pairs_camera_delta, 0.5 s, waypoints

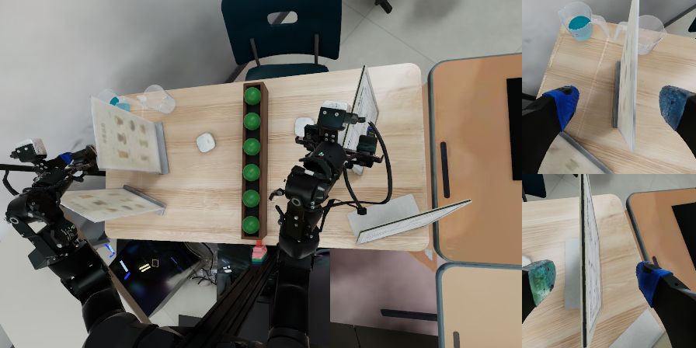R 187 -99 503, 57 -62 55, 81 28 -52, 66. L -474 -60 639, -4 -66 75, 95 -25 -17, 66. Camera 850, -22 -5 -97

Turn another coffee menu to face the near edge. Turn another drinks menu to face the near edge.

R: position x=-9 y=-5 z=+11 rotation rx=-2.1 ry=-0.3 rz=-2.4 grip=+1 | L: position x=+15 y=-12 z=-1 rotation rx=+0.8 ry=+0.3 rz=+3.5 grip=+1
